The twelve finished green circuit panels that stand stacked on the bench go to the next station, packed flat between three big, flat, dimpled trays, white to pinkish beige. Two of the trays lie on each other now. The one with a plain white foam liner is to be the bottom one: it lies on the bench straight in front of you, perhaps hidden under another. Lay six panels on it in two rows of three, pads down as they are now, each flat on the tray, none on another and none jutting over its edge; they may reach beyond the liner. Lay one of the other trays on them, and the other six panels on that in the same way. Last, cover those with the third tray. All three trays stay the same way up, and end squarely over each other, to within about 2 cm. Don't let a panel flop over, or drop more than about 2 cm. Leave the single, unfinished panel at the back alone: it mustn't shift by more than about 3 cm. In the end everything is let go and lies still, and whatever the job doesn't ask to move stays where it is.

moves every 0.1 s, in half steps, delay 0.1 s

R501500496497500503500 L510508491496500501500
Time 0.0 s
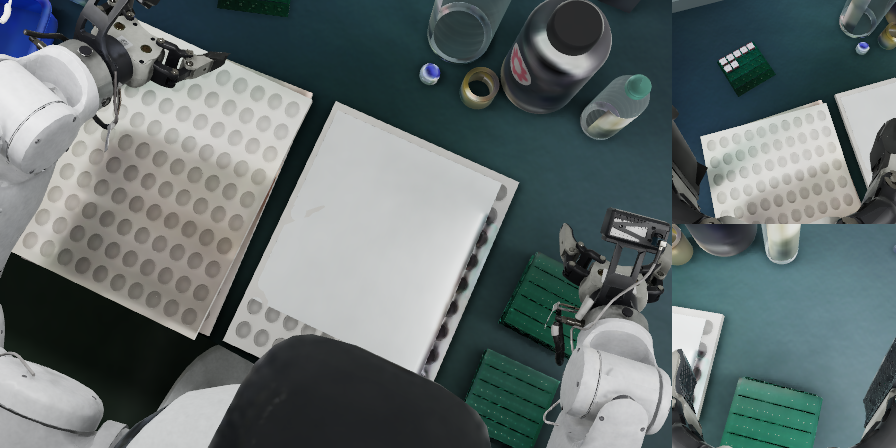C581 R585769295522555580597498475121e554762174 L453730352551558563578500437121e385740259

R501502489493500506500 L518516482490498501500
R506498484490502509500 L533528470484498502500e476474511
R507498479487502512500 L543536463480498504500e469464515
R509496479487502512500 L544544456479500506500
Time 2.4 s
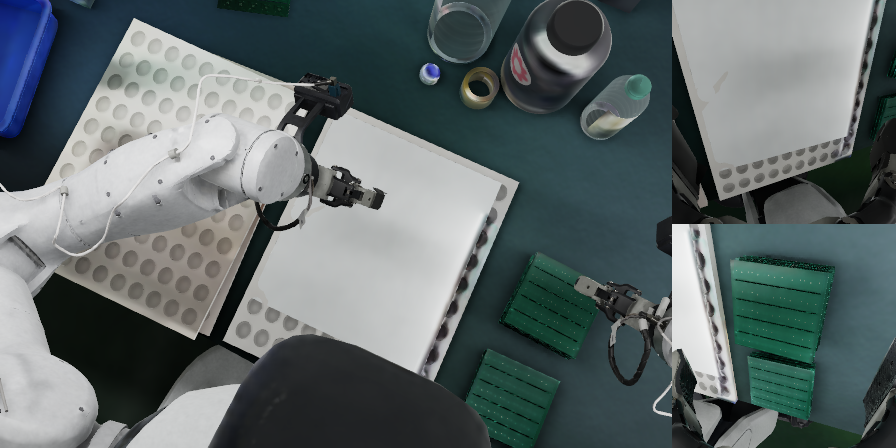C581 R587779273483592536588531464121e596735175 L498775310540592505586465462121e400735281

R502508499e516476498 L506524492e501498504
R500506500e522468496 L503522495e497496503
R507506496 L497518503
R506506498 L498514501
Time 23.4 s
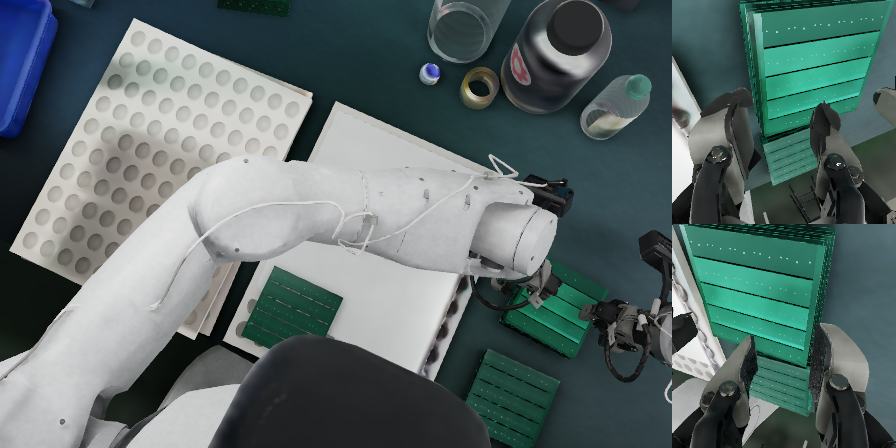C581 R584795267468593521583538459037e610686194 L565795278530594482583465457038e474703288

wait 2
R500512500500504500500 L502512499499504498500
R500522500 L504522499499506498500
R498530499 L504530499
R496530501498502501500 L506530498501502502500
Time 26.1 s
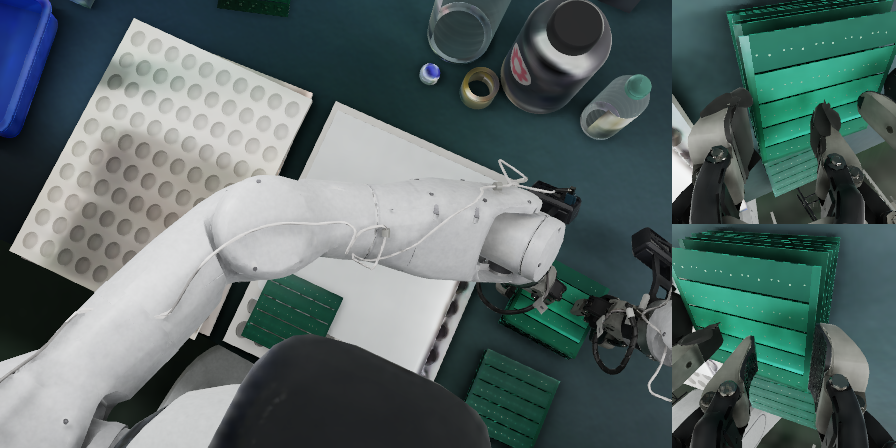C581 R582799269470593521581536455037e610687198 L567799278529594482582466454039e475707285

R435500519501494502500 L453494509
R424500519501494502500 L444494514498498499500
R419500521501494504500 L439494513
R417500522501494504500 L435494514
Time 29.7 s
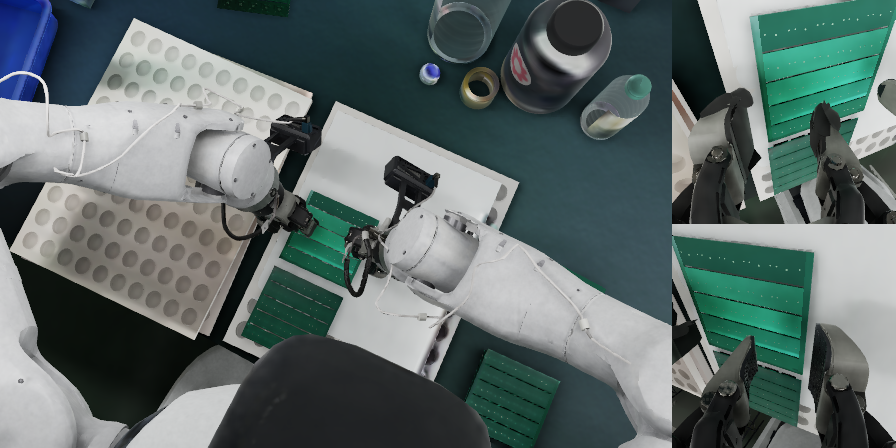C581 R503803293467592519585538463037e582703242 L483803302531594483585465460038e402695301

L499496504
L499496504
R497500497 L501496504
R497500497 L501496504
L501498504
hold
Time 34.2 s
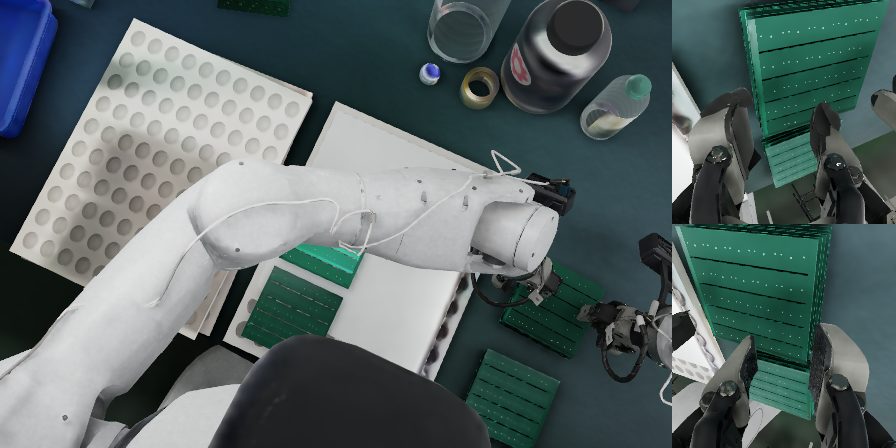C581 R584797267469593521582538456037e610689192 L565796279530594482582465456038e473707287

R504500499 L501504496
R504500499 L500504494
L500504494
L501502496
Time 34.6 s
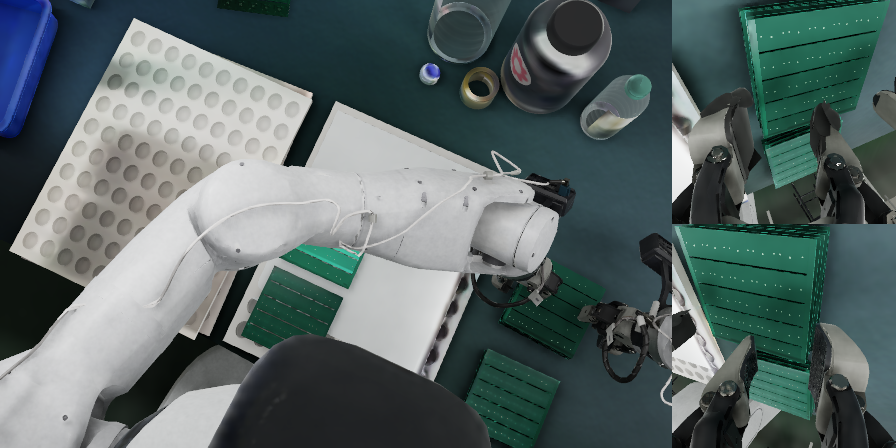C581 R585797267469593521582537456037e610689192 L565797279530594482582465456038e473707287

hold
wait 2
R499512502 L500512500
R497524505500498500500 L500522500
R493530504 L499528498
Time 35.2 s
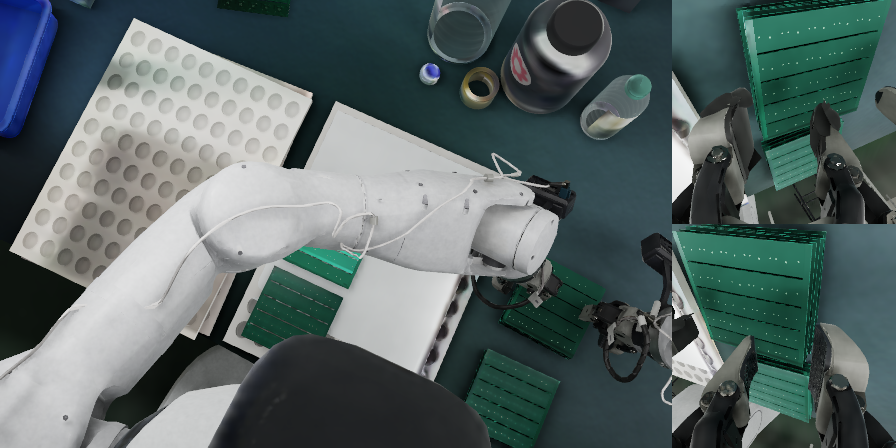C581 R585799267469593521582537456037e610690193 L566799279530594482582465455038e474708286

R493530504 L499530498
R494522502 L499522498
R494514502 L498514499
R491506507 L505504496
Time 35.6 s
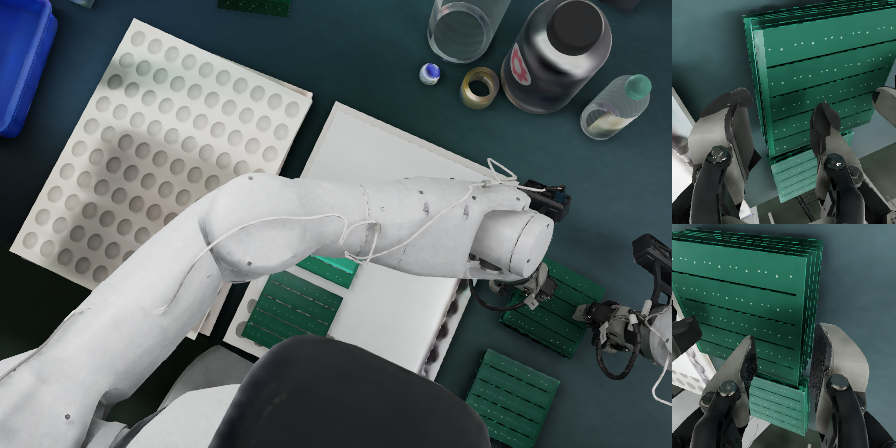C581 R585803268469593521582537456037e610691196 L566803278530594482582465455038e475710284

R486502508 L511502495
R484500509 L512498492
R483498507 L510498493
R487496504 L505498496
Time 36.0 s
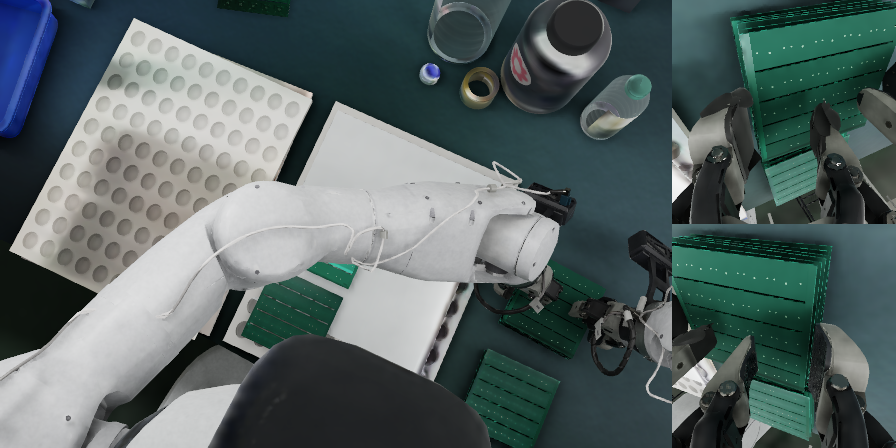C581 R583803269469593521582537456037e610691198 L568803277530594482582465455038e476711282

R488494503 L503496497
R487484504 L503486497
R487476506 L505476495e492498509
R489482505 L507478496e491502507
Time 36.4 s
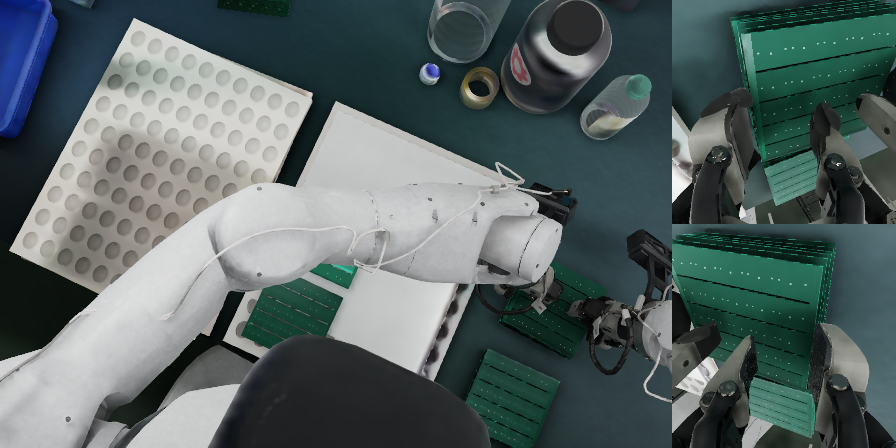C581 R583801269470593521582536456037e610691197 L567802278529594483583467454038e477711282

R488492503 L507488494
R486496502 L504494493
R486496502 L504494493
R488496503 L506494492
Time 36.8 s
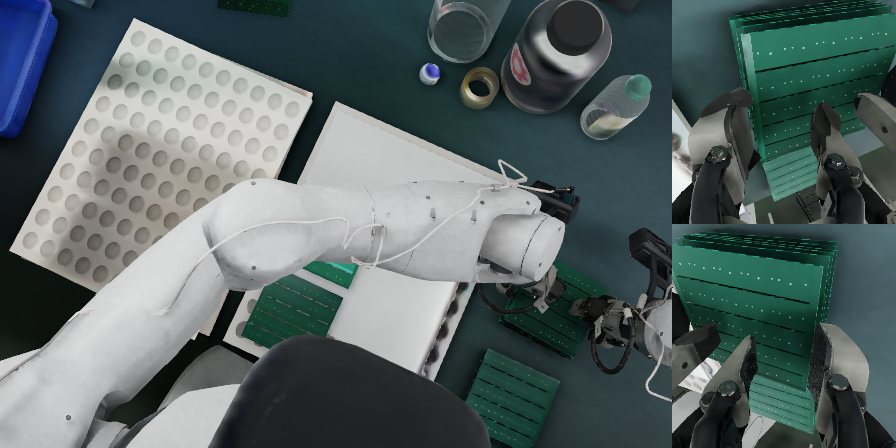C581 R583801269470593521582536456037e610690197 L568801278529594482583466455039e476711283

R488496503 L507494494
R488496503 L507494494
R488496503 L506494492
R488496503 L506496492
R480496510 L496496501
R471496516501496502500 L488496508
R458498529 L474496520
R450500535 L466494526
R443500539 L459494530499498496500
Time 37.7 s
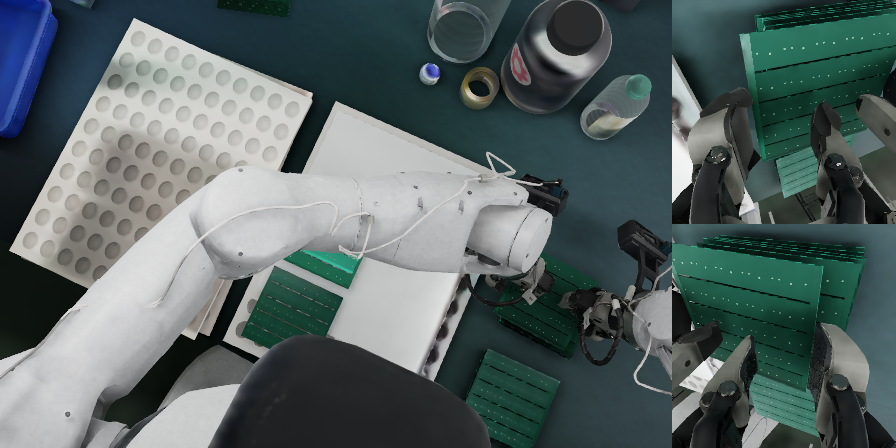C581 R577801273470593520582536456037e609690202 L562801282529594482583466455039e470710288

R439500542502496501500 L455494533
R436500545502494501500 L452494535
R436500545 L452494537
R436500545 L452496537
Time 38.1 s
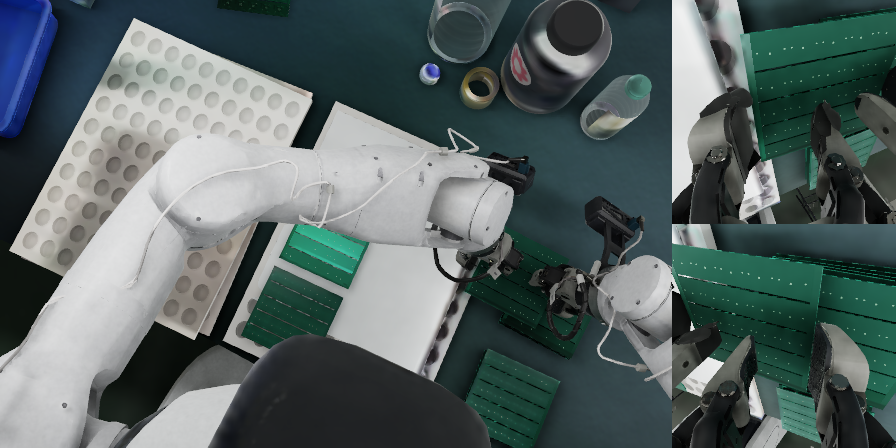C581 R566801282470593521583536458037e606692211 L551801290530594483583465457039e460709295

R436500545501496502500 L452496537499498498500
R436500545 L452496537
R436500545 L452496537
R433500544501496504500 L450498537
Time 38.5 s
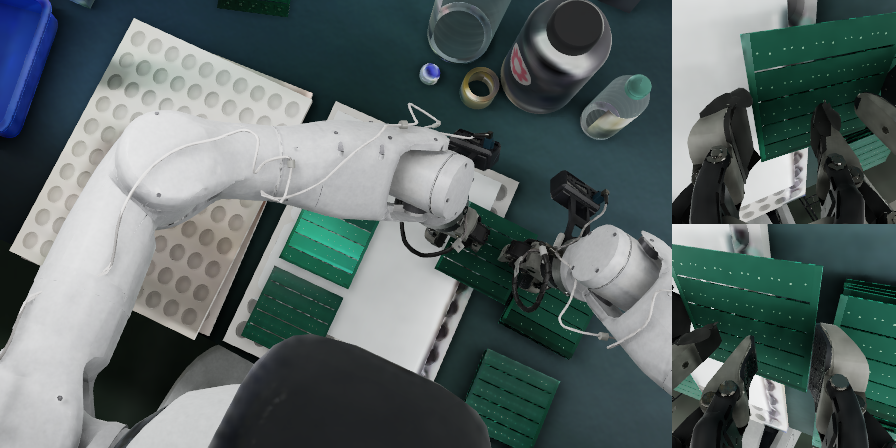C581 R557802289470593520583536458037e602693220 L542802297530594483584465458039e451708299

R433502544 L450498537498500499500
R434502546 L450498537
R436502545501496502500 L452498537500498500500
R436502545 L452498537
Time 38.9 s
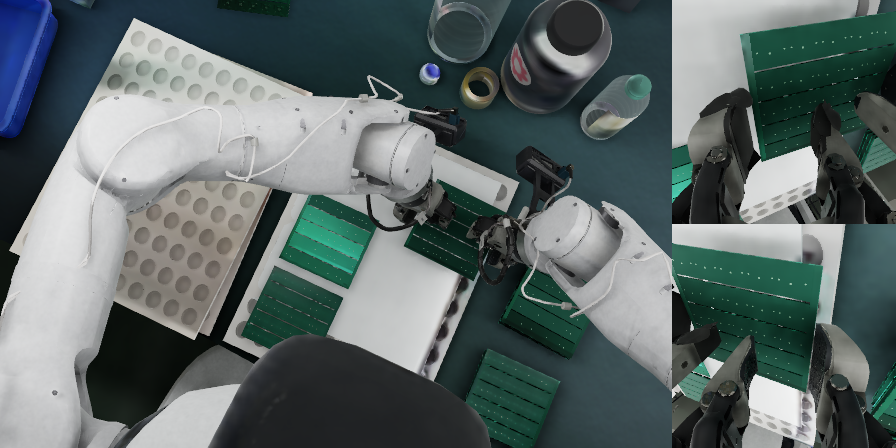C581 R546802298469593520584537459037e596696229 L530803306530594483584465459039e442706302

R433502544501496502500e463526540 L450500537
R433502544e461528538 L450500537499498498500e454498507
R433502544 L450500537e455500504
R435502543501496502500 L452500535
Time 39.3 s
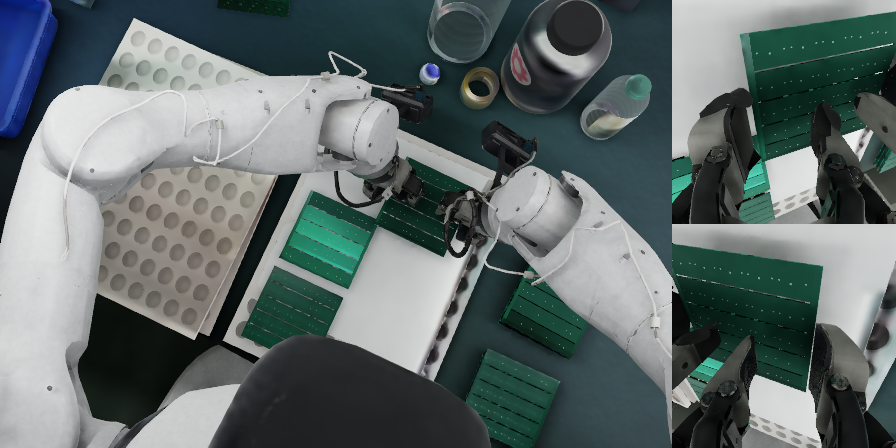C581 R534803307468593519584537461037e587701238 L518803315530594484585466459039e433704304

R435502543 L450500535
R433502544 L450500537
R433502544 L451500539499498498500
R435502543501496502500 L451500539
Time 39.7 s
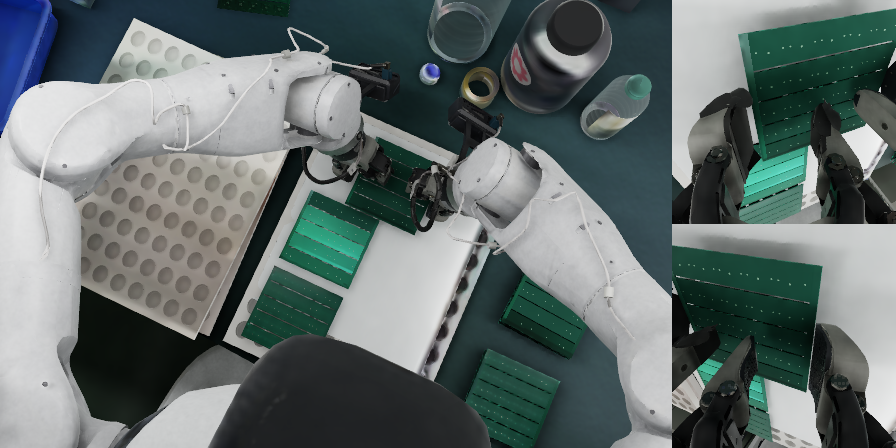C581 R524804315468593519585536462037e579703244 L509804322531594484585465460039e427704305

R435502541 L452502537
R458500527 L473500520
R469508517 L486506510498498501500
R473516516 L488514510
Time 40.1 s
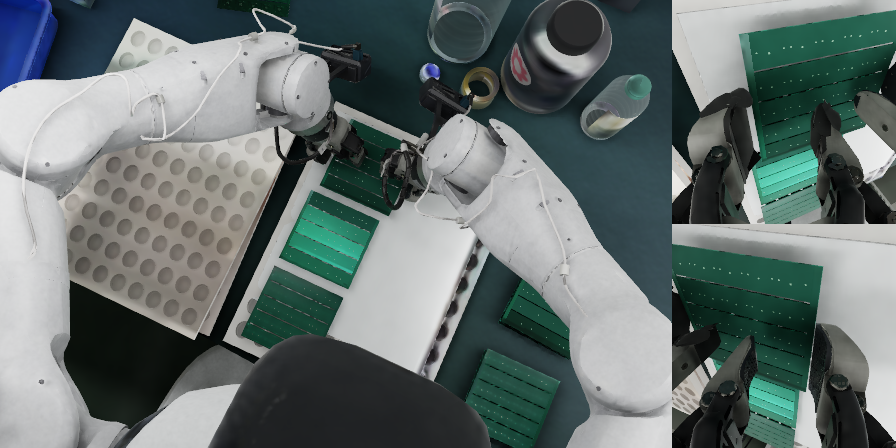C581 R516805322468593518585537463037e569707249 L500805329531594484585465461039e422703304

R476516509 L493516504
R484512501 L501514496
R495508497 L501506496
R499504496 L496502499
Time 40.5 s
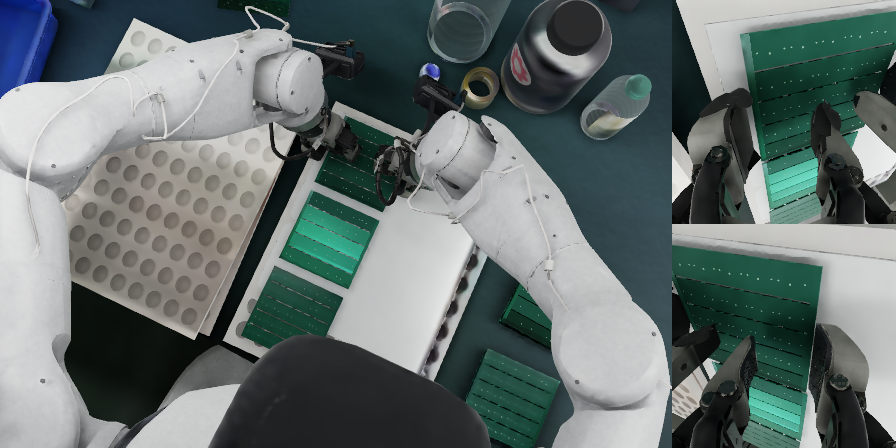C581 R514808323468593518585537463037e566709250 L498808330531594484586465462039e422704304

R505502495 L490500503
R508500491 L487500504
R511492495 L485492506
R510484497 L487486506
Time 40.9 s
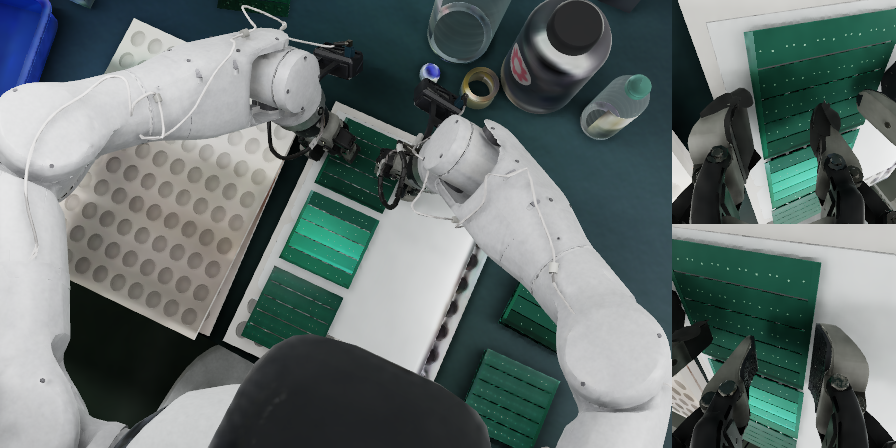C581 R515807321467593518585538464037e568708249 L497807330532593483585464461038e421704304

R506476498 L490474507
R504470499 L490468507
R504480501 L493478506
R502492501 L495492505
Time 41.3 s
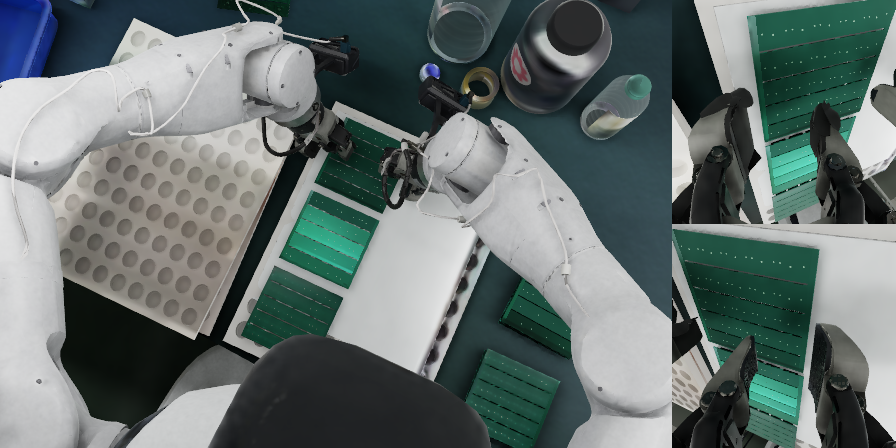C581 R516803321467593518585538464037e570705249 L496803330531593483585464461038e419702304

L495498504
L495498504
L495498504
L497498505
L497500503
hold
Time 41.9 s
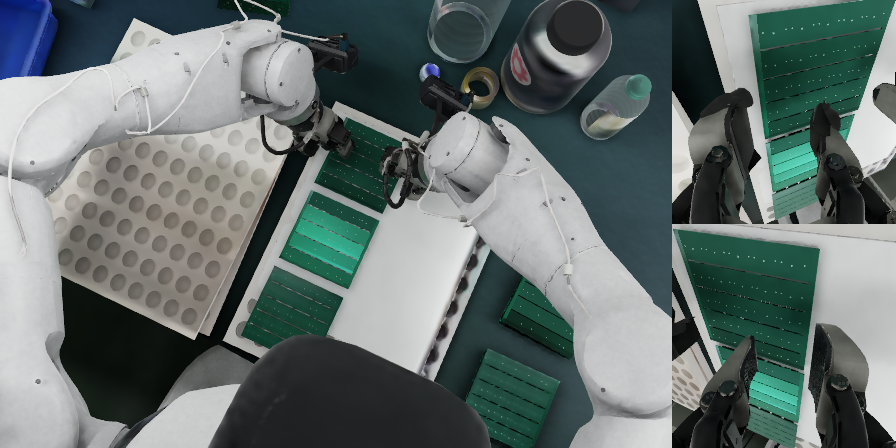C581 R516803321467593518585537463037e572705248 L496803331531594483585465461038e419701305

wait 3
R512500492 L512500492
R524498483 L522498483
R541498470 L545496467
R551498460 L557496459
R558498456500502500500 L563496453499504498500
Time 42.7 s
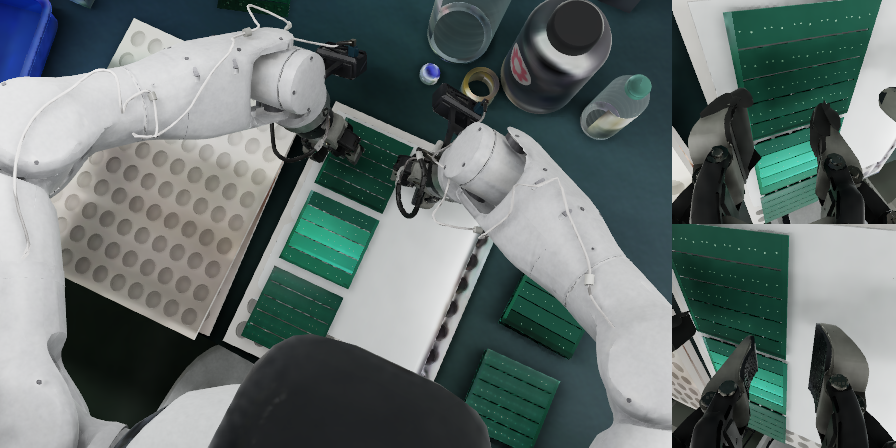C581 R522802317467593518585538463037e577703246 L501802327531594484586465462038e421701305

R556498455 L559498452
R556498455 L559498450499504498500
R556498455499502498500 L559498450
R556498457 L561498451500504500500
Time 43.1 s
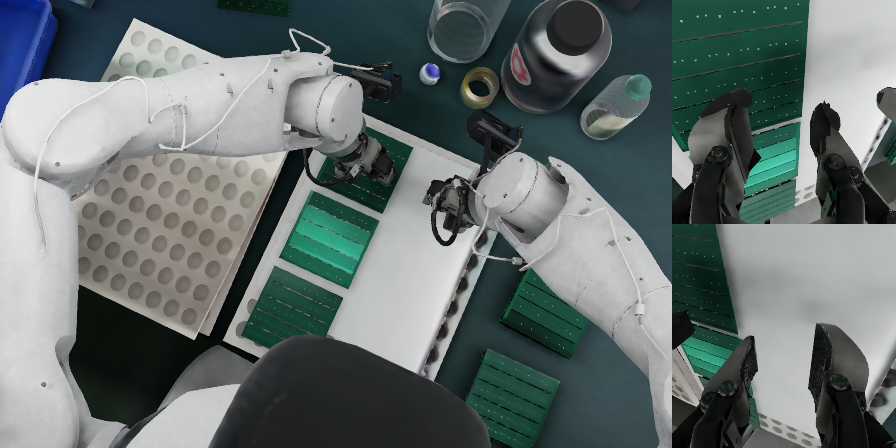C581 R535801307467593519584538462037e589700237 L514801318531594484585465461038e428703305

R556498455500502500500 L561498451
R556498455 L559496452
R556498455 L558498454499504498500
R554498456500502500500 L560498454
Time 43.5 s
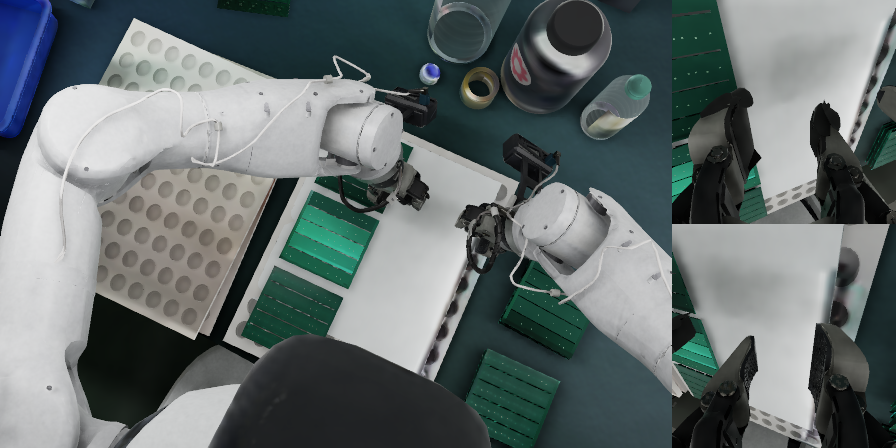C581 R544801299468592520584538461037e596697229 L524801310531594484585465459038e435705304

R556498455e535498446 L559498452
R555498453498504501500e532498445 L559496452
R554498456 L558498454498504501500
R554498456 L558498454
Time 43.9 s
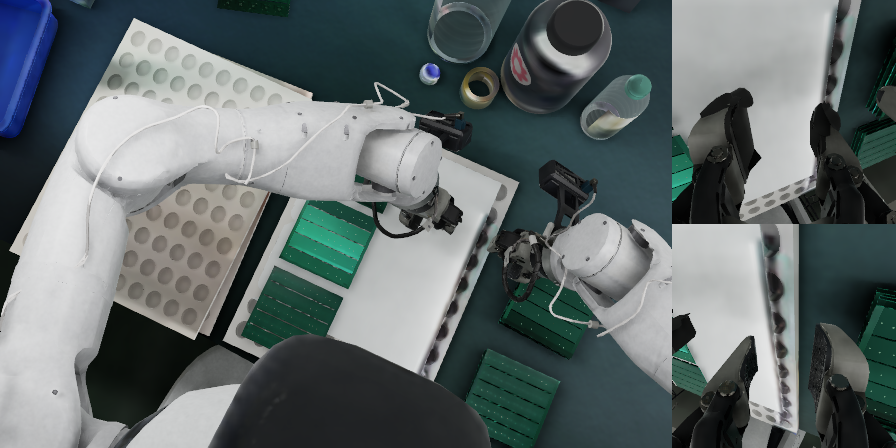C581 R555800290468592520583538460037e603696218 L535800301531594483584465458038e444707302

R556498455 L558498454e546520479
R556498455499502498500 L559498452e545520477
R556498455 L559498450499502498500
R554496456500504500500 L559496452
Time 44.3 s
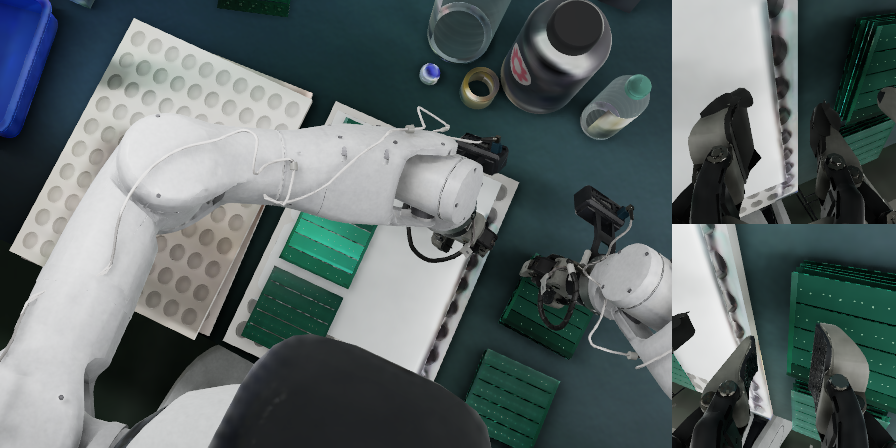C581 R567800282468593520583538459037e607694209 L546800293530594483584465457038e454709298

R552498456 L556496455499502498500
R534500472 L535498471
R527500478 L529500477
R527498478 L531500477498502501500
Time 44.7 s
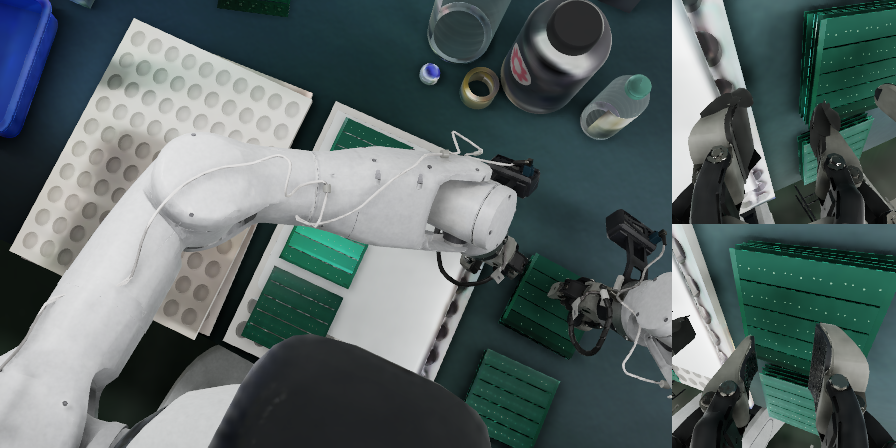C581 R576799274468592521582538458037e610692199 L556799286531594483583465457038e463711293

R530500475 L533498470
R523500479 L525500478
R518500482 L520502482
R515500485 L515502481
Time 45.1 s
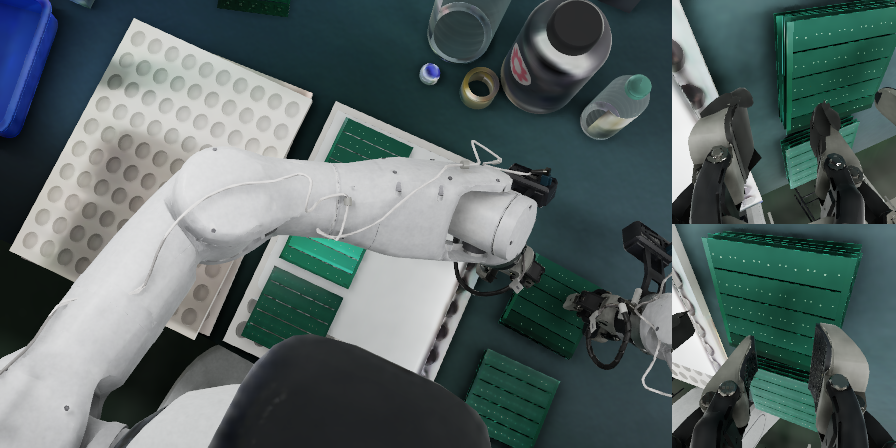C581 R581799271469593521582538458037e610692195 L561798283531593482582464456038e467711290

R513500488500502500500 L512500484
R512500490 L513500486
R510502491 L513500486
R510502491 L512500484
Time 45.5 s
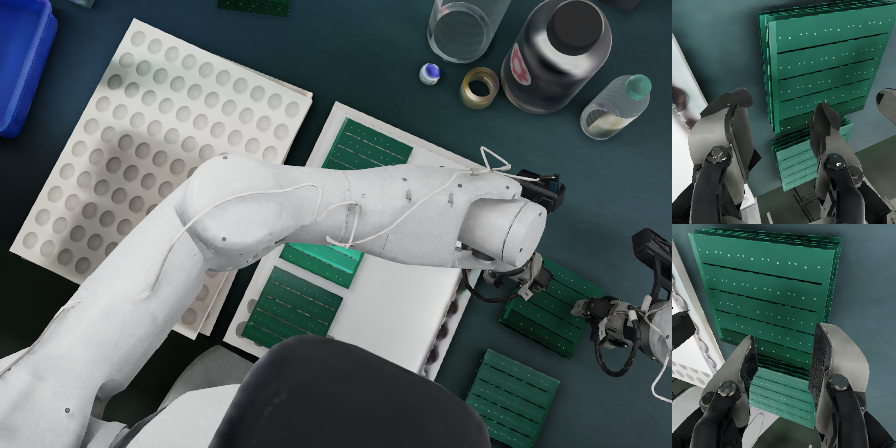C581 R583798269469592522582538457037e611692193 L563798281531594482582465456038e470711288

R511502488 L511500487
R509502493 L507500490
R505502496 L504502493
L502502493
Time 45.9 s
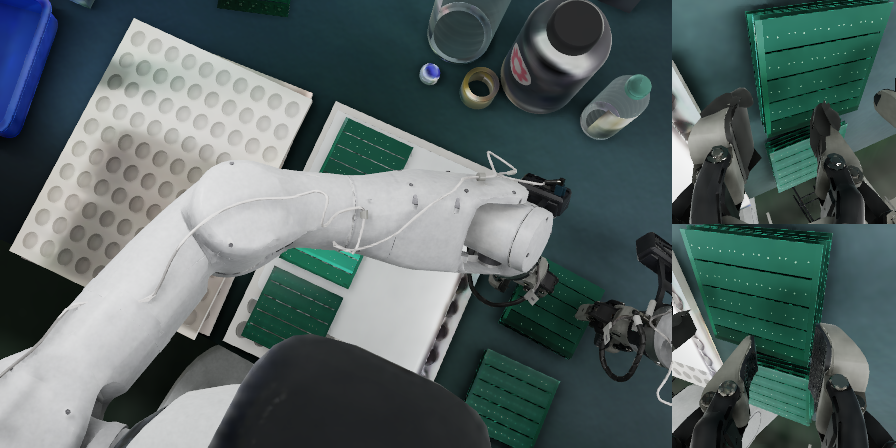C581 R584798268469592522582538457037e611692192 L565798280530594482582465456038e471711287

L502500493e504492499
L502500493e504492499
hold
hold
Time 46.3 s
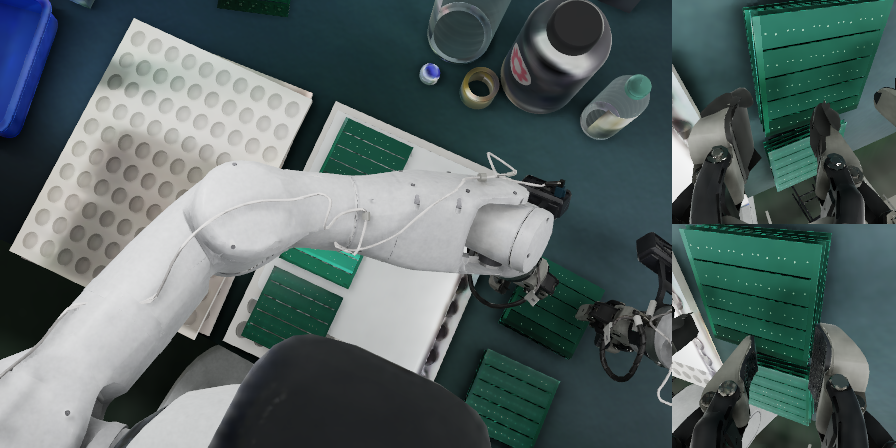C581 R584798267469592522582538457037e611692192 L565798279530594482582465456038e472711287

hold
hold
hold
hold
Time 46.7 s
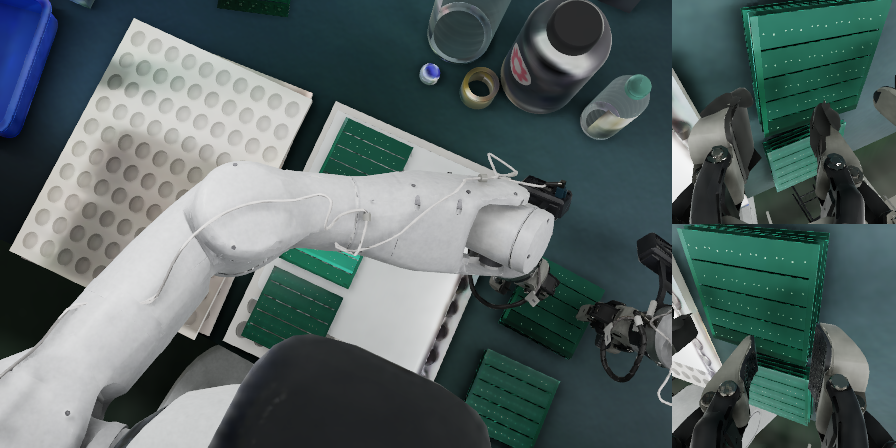C581 R585799267469593522582538457037e611692192 L565798279530593481582464456038e472711287

hold
hold
R498510501 L500510500502502499500
R499520502 L501522498
R496530501 L501530496
